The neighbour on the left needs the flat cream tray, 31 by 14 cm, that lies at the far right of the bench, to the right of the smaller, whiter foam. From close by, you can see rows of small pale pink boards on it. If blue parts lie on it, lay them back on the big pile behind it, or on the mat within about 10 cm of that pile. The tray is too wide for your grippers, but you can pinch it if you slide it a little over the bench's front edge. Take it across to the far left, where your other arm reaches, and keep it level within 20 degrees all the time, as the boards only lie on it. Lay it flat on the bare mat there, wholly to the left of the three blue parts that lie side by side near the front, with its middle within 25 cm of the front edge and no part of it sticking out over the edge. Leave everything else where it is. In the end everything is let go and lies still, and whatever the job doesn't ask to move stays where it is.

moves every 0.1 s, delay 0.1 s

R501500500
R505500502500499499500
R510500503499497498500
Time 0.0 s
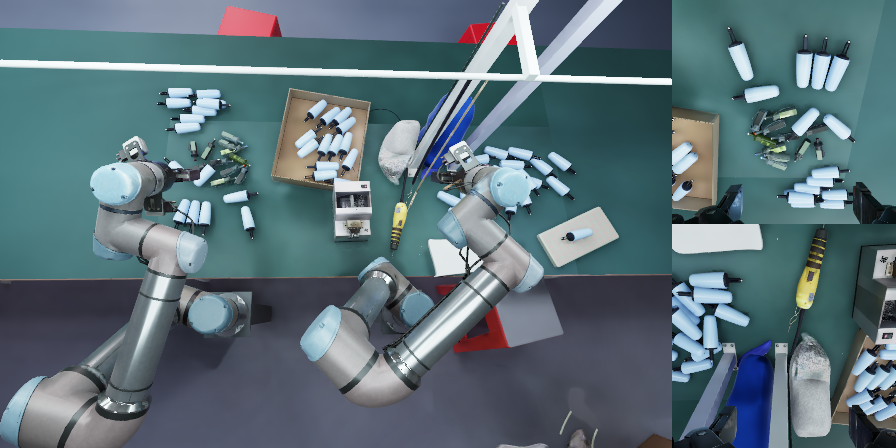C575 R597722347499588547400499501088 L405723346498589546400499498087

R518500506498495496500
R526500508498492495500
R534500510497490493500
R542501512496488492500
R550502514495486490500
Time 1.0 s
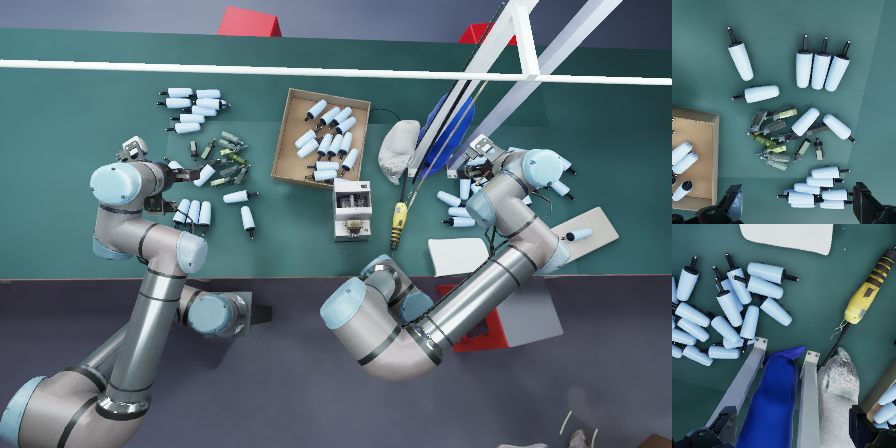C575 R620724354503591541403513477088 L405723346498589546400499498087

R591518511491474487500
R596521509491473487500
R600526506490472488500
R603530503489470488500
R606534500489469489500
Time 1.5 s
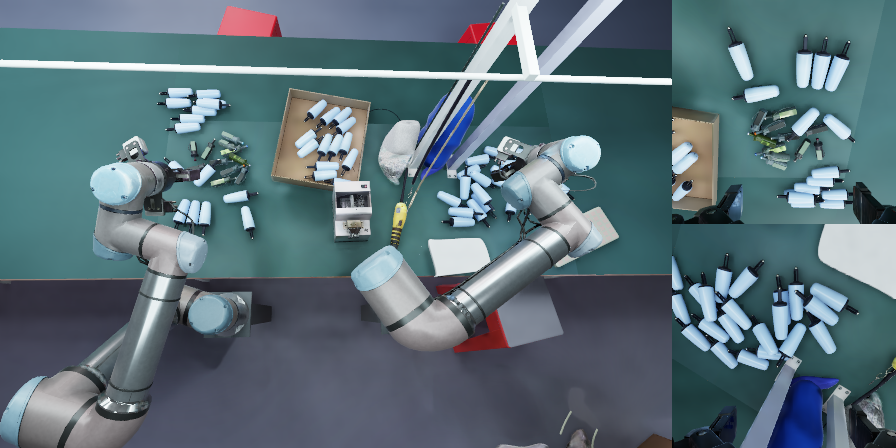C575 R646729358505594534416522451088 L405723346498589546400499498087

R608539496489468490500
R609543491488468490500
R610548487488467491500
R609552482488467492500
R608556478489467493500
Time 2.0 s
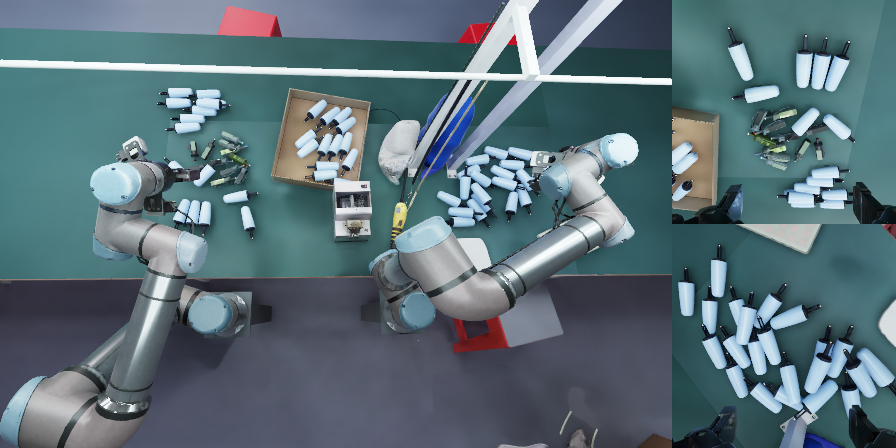C575 R678741358506597524439523424088 L405723346498589546400499498087

R605559473489467495500
R602562470489467496500
R597564466489468497500
R593565463490468497500
R587566461490469498500
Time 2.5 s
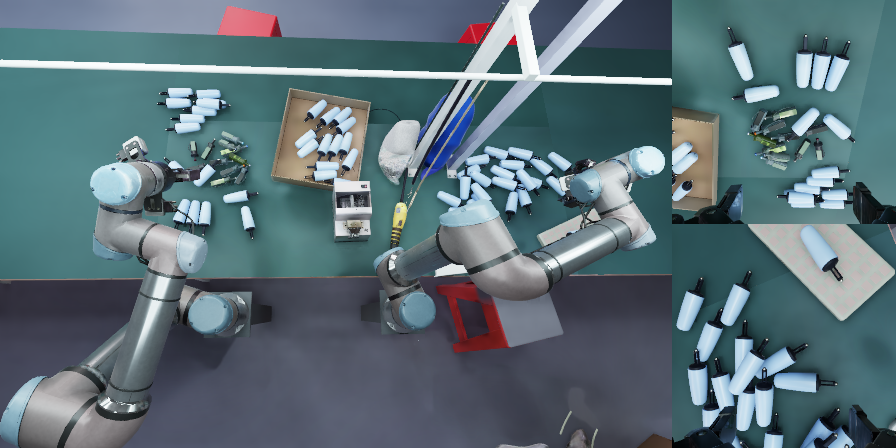C575 R710758351505599515470516406088 L405723346498589546400499498087

R582567459491470499500
R576566458492471500500
R569565458492473501500
R563562459493475501500
R556559460494476501500
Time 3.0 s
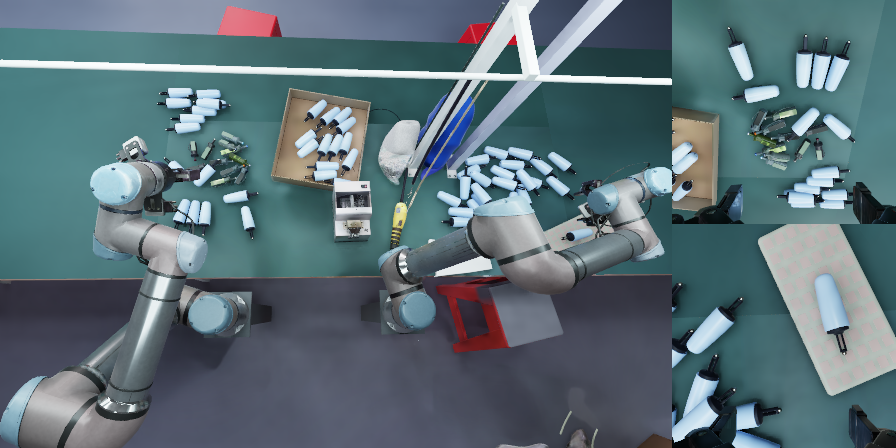C575 R734778340503600507500507400088 L405723346498589546400499498087

R549554463495479501500
R543549465495481501500
R536544469496483502500
R530537474497486502500
R523530479497489501500
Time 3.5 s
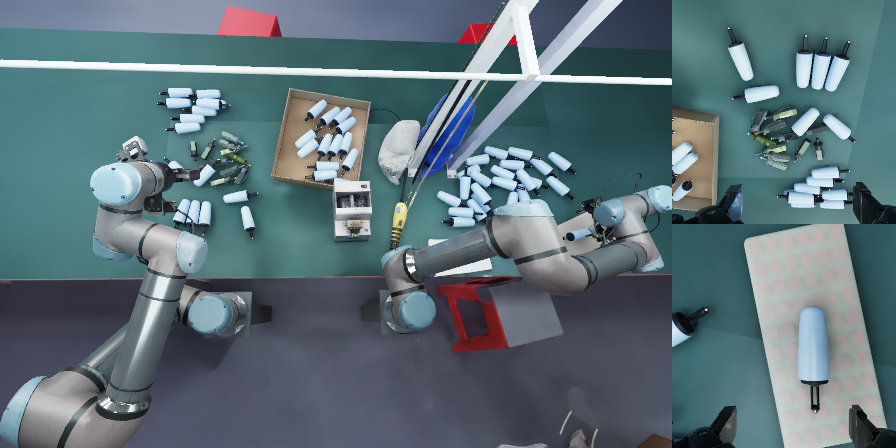C575 R748794330501600502522502402088 L405723346498589546400499498087

R516522484498492501500
R511514490499495500500
R506508494
R504504496
R502502498
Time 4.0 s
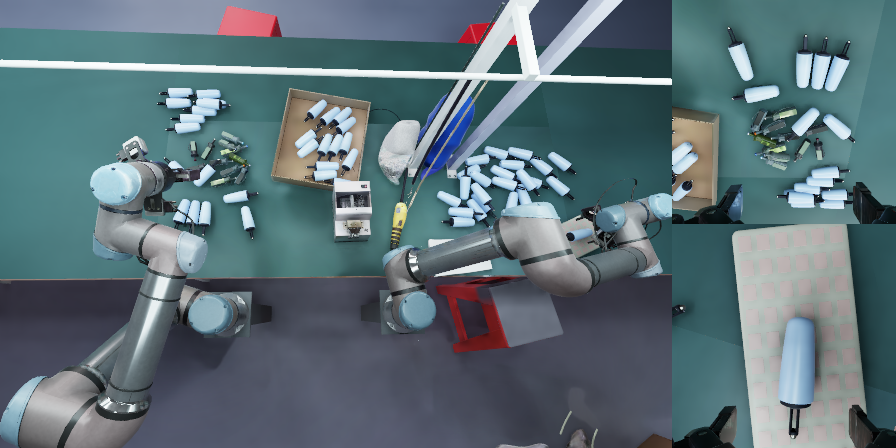C575 R753800326500600500530500405088 L405723346498589546400499498087

R502502498
R501501499
hold
hold
hold
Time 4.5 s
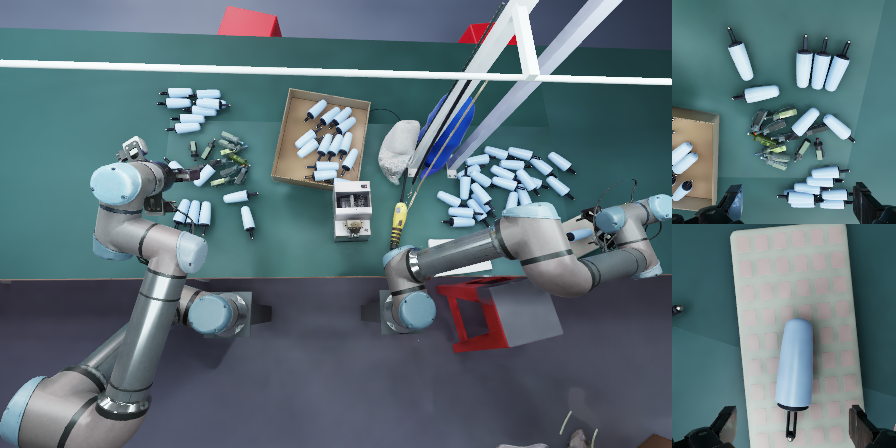C575 R753800325500600500530500405088 L405723346498589546400499498087

hold
R505502501500501500478
R511504502500502500478
R514505502500503500478
R517508502500504501490
R518510502500504501488
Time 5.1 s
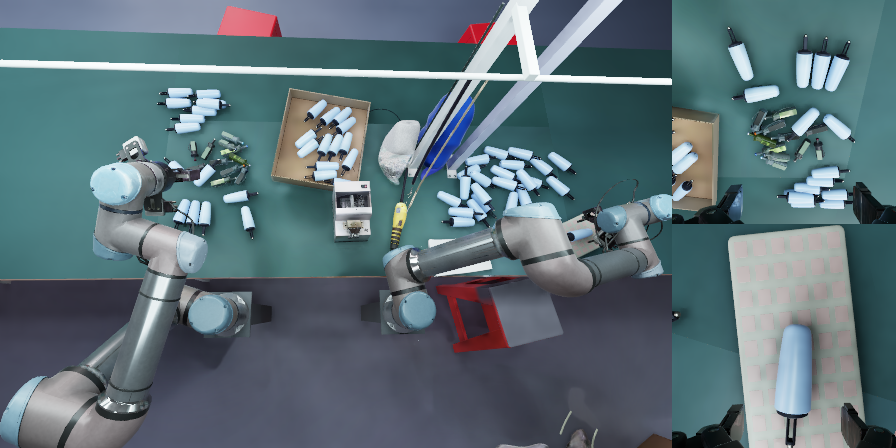C575 R756801325500600500529500404072 L405723346498589546400499498087

R517511502500504501500
R514514502500503500500
R510518502
R507519501
R505521501
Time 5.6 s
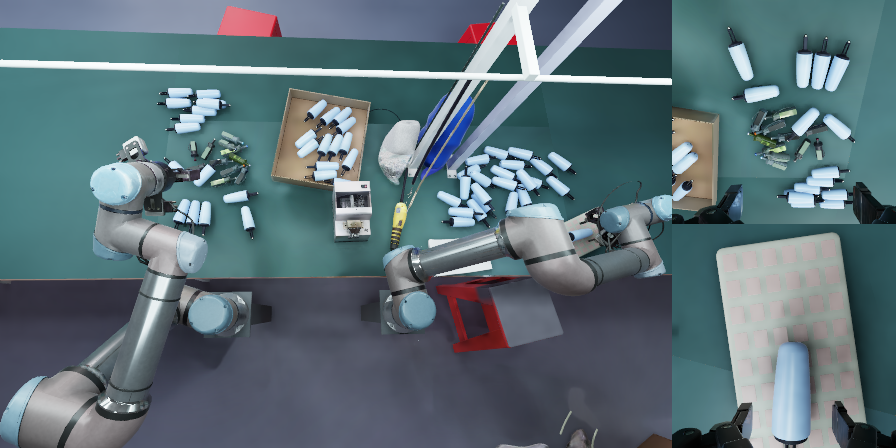C575 R760805326500600500526500403066 L405723346498589546400499498087

R503522500
R501523500
R500522500
R499520500
R499517500
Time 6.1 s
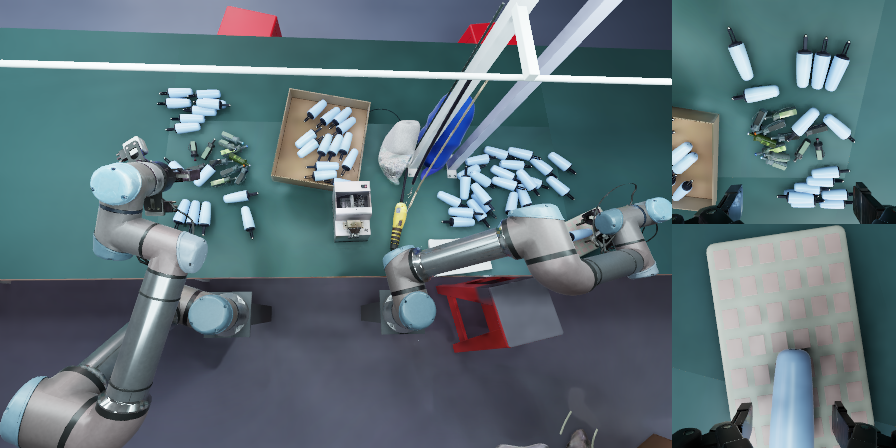C575 R761811326500600500526500403066 L405723346498589546400499498087

R499514500
R499510500500500501484
R499506500500500501484
R499503500500500501460
R499501500500500500460
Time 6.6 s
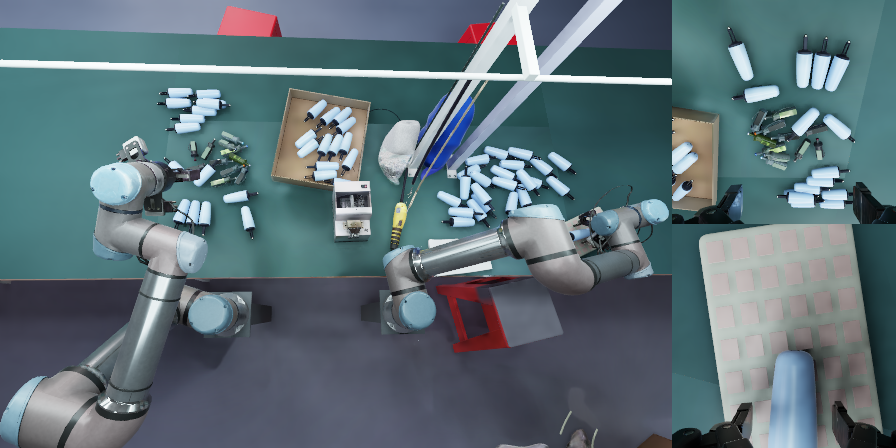C575 R761814326500600500526500403061 L405723346498589546400499498087

R499500500500500500460
R499499500500500500460
R499499500500500500460
R499499500500500500463
R499488500500500500463
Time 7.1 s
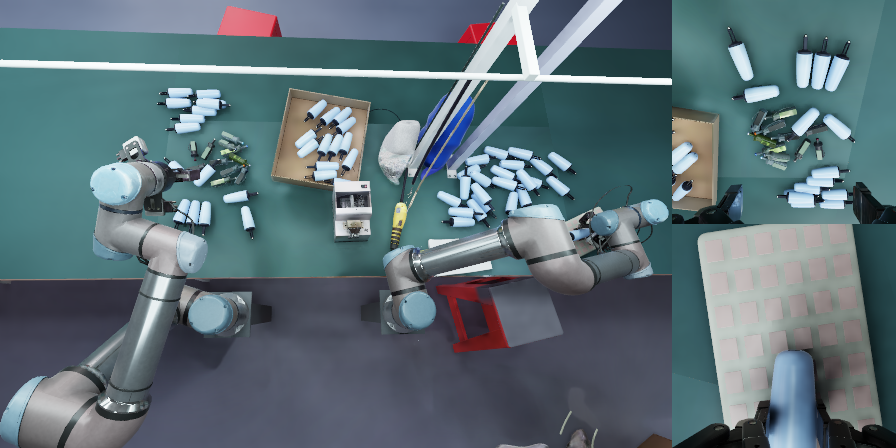C575 R761815326500600500525500403038 L405723346498589546400499498087

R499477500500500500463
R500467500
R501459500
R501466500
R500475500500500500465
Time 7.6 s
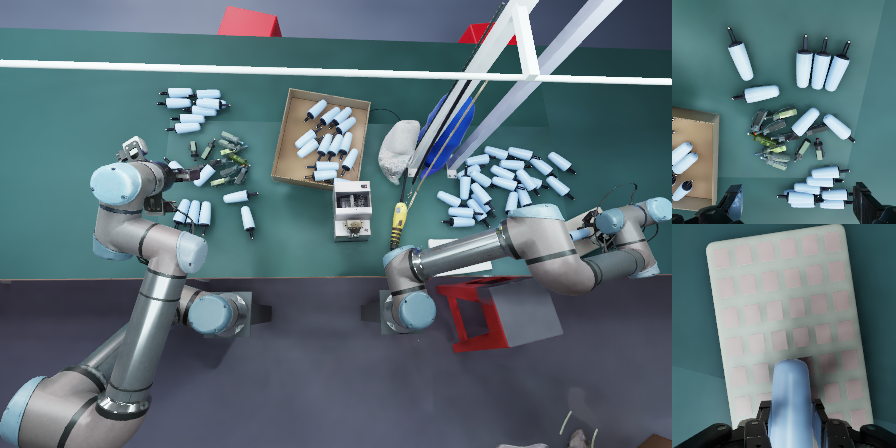C575 R761809326499600500525500403033 L405723346498589546400499498087

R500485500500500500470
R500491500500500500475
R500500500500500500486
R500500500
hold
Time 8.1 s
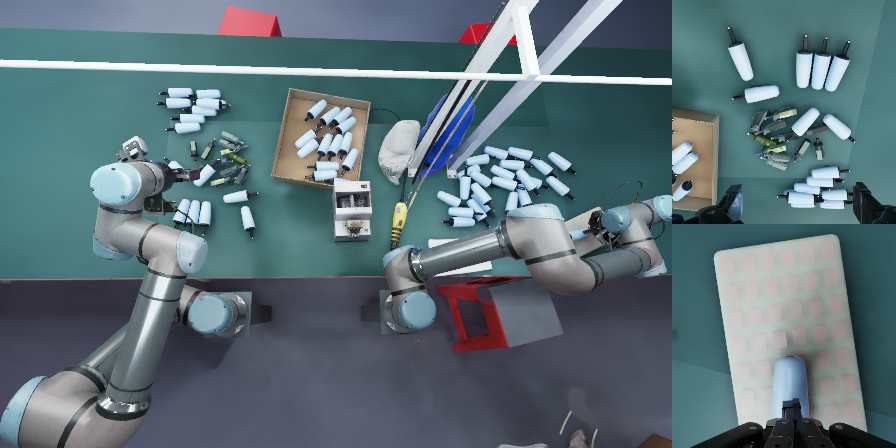C575 R761805326499600500525500403000 L405723346498589546400499498087

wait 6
R500501500500500500540
R500501500500500500540
R500502500500500500540
R500502500500500500540
R500503500500500500540
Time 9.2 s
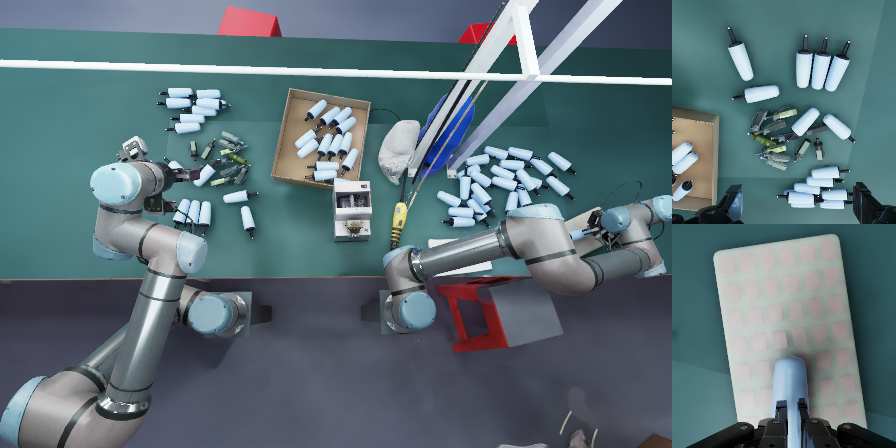C575 R761805326499600500525500403017 L405723346498589546400499498087

R500503500500500500540
R498509500500500500527
R496514500500500500526
R495515500500500500520
R495519500500500500508
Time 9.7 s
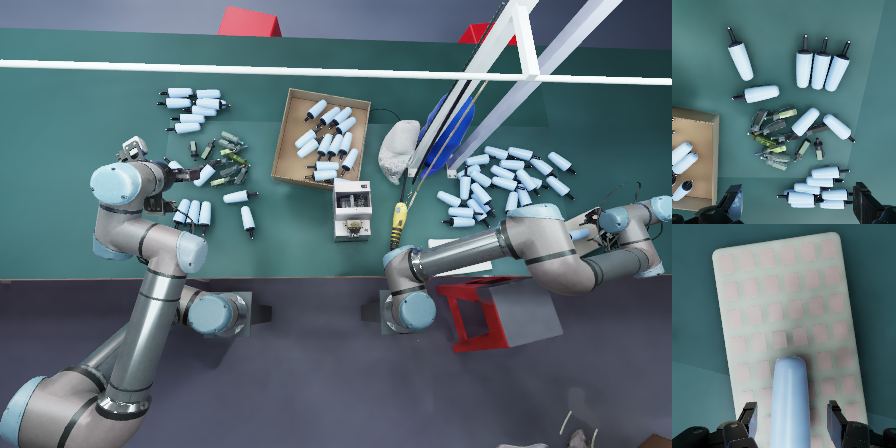C575 R761806326500600500525500403062 L405723346498589546400499498087

R496521501
R497520501
R498518501
R498516501
R499514501
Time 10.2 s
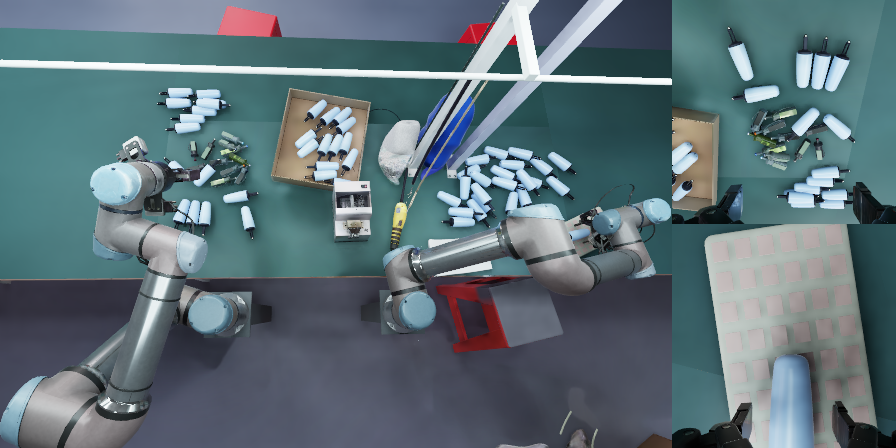C575 R760811326500600500525500403066 L405723346498589546400499498087

R499513501
R499509501500500500484
R499507501500500500484
R499504501500500500460
R499502501500500500460
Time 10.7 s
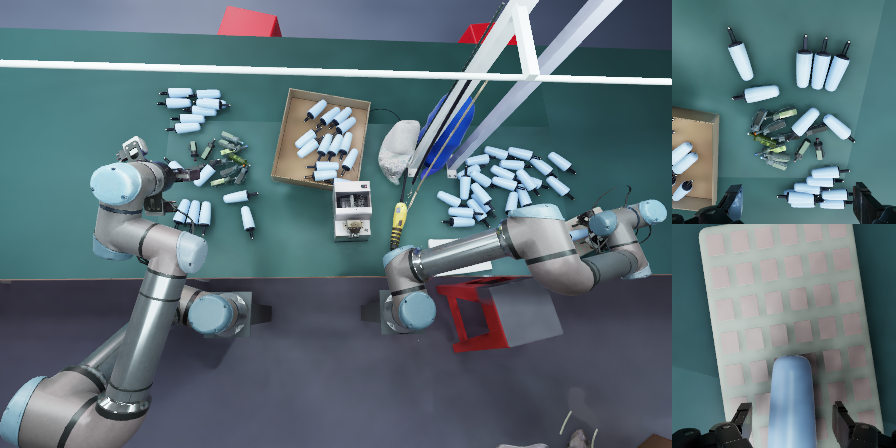C575 R760814326500600500525500403062 L405723346498589546400499498087

R499501501500500500460
R499500501500500501460
R499500501500500501460
R500499501500500501463
R500489501500500500463
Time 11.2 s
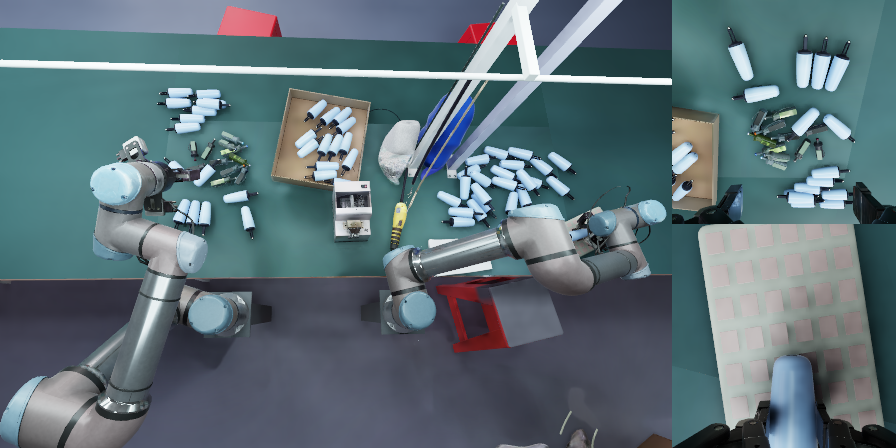C575 R759815326500600500525500403038 L405723346498589546400499498087

R500478501500500500463
R500469501
R501460501
R501467500
R501476500
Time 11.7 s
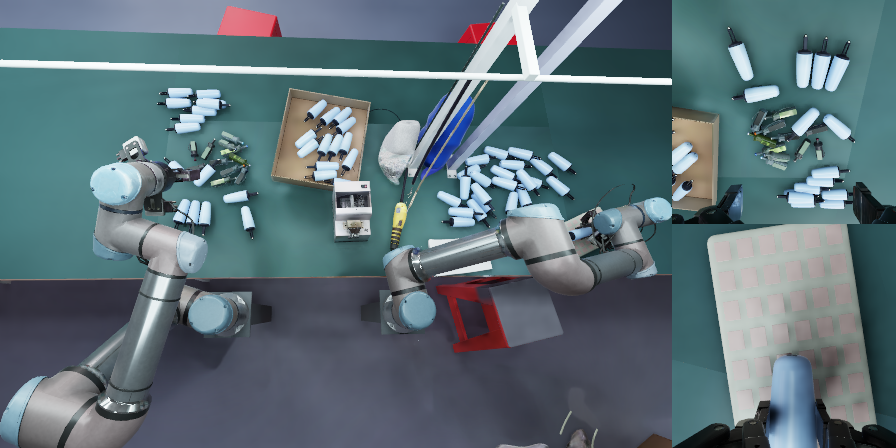C575 R759809326499600500525500403038 L405723346498589546400499498087

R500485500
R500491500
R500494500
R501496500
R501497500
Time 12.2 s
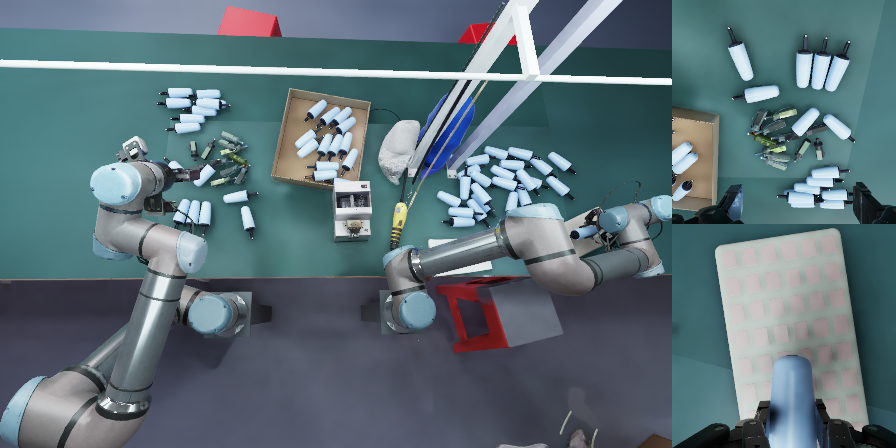C575 R759804326499600500525500403038 L405723346498589546400499498087

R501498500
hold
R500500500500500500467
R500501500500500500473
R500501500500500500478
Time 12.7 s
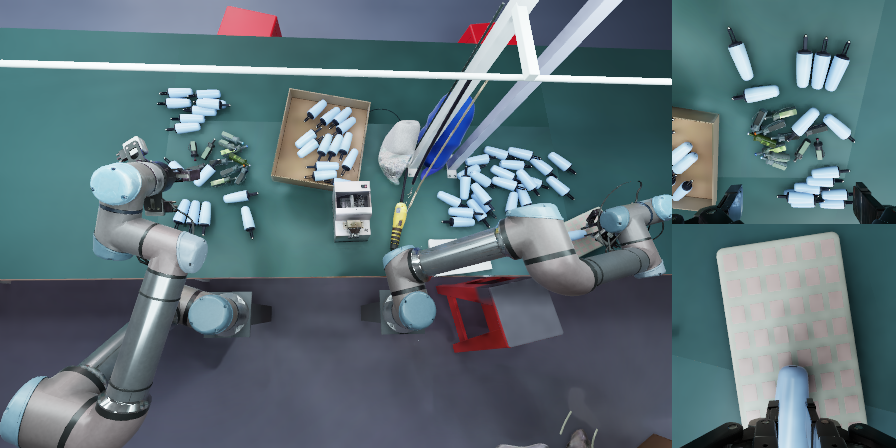C575 R760804326500600500525500403015 L405723346498589546400499498087

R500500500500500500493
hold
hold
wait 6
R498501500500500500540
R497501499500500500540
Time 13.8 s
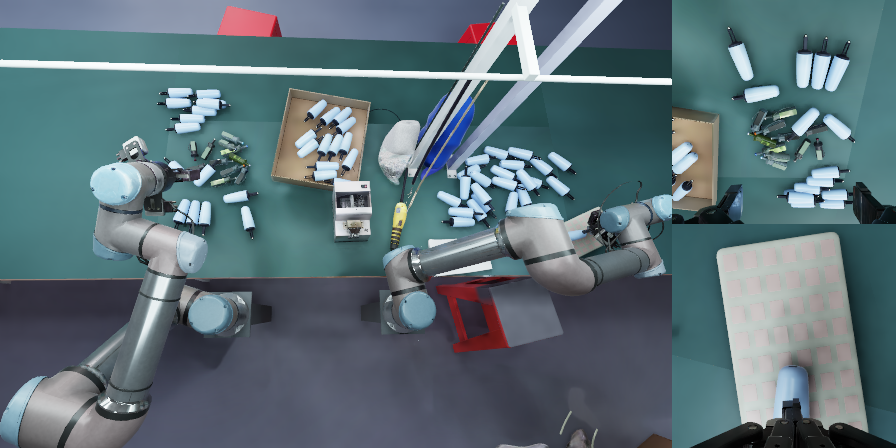C575 R760804326500600500525500403000 L405723346498589546400499498087

R495502499500500500540
R494503499500500500540
R494503499500500500540
R494503499500500500540
R493507498500500500527
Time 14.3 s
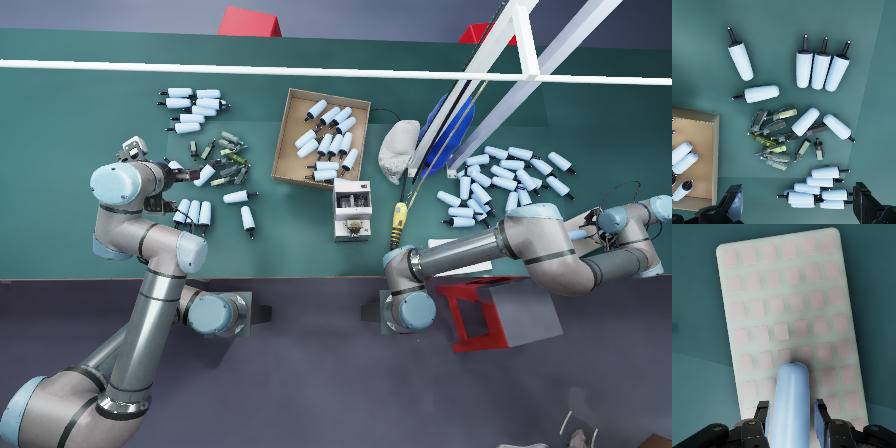C575 R758804326500600500525500403040 L405723346498589546400499498087

R492511498500500500525
R491513498500500500520
R492515498500500500508
R494515499
R495515499
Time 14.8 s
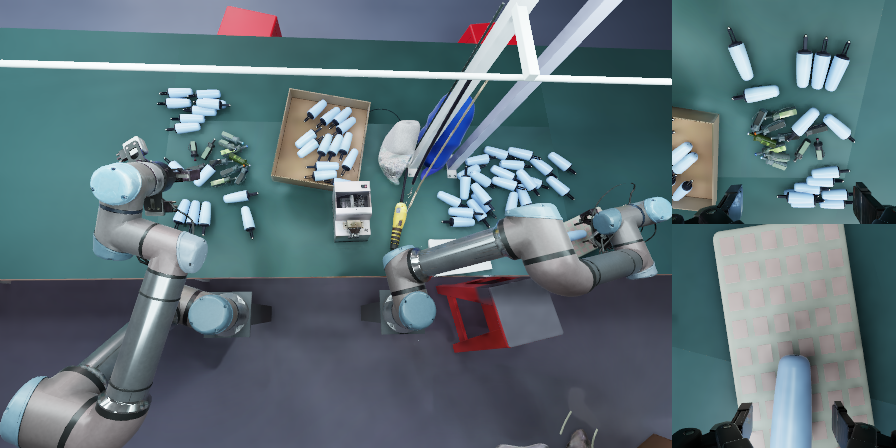C575 R756807325500600500525500403066 L405723346498589546400499498087

R496514499
R497512499
R497512499
R498512499
R499512499
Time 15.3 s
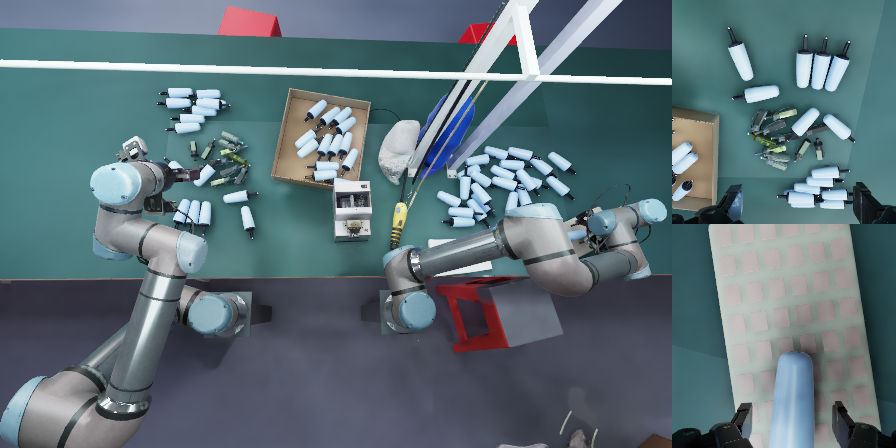C575 R755810325500600500525500403066 L405723346498589546400499498087

R499511500
R499511500
R499510500
R499509500
R499509500
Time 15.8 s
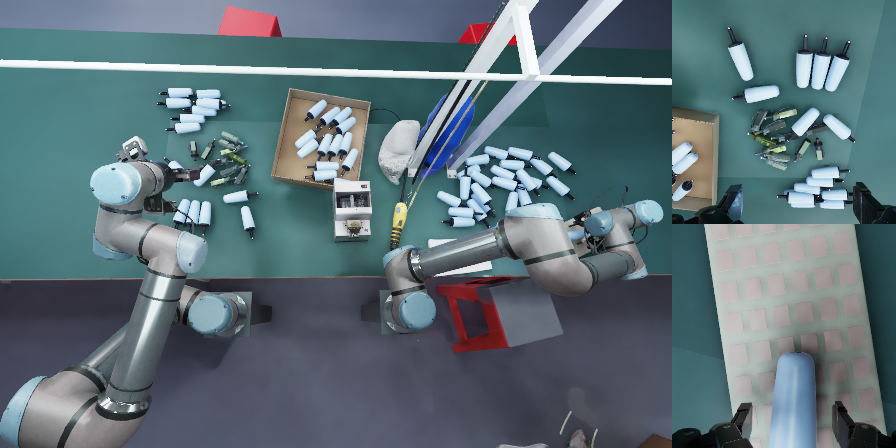C575 R755813325500600500525500403066 L405723346498589546400499498087

R499508500
R499507500
R499507500
R499507500
R499507500
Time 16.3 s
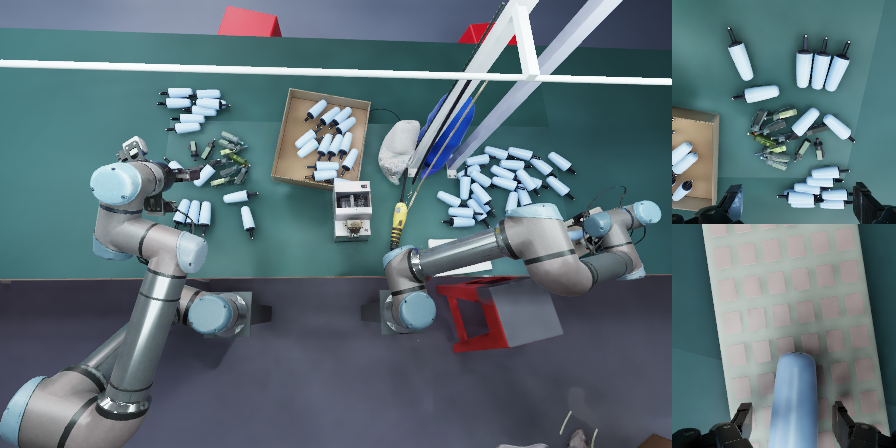C575 R755814325500600500525500403066 L405723346498589546400499498087

R499507500
R499507500
R499507500
R499507500
R499507500
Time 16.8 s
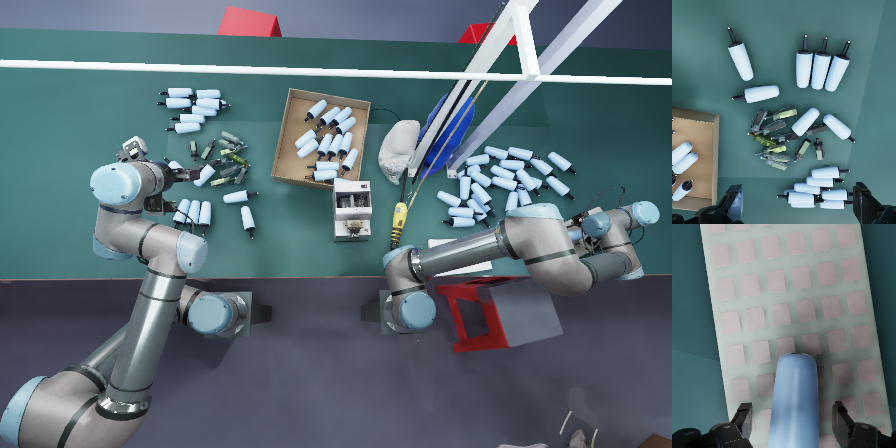C575 R755816325500600500525500403066 L405723346498589546400499498087

R499506500
R499505500500500501490
R499504500500500501490
R499503500500500501460
R499502500500500500460
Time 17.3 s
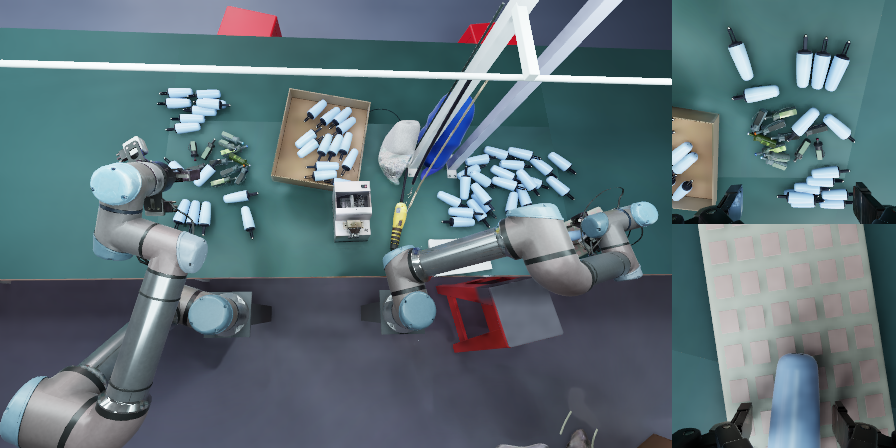C575 R755817325500600500525500403063 L405723346498589546400499498087

R500501500500500500460
R500500500500500500460
R500500500500500500460
R500500499500500500462
R500500499500500500462
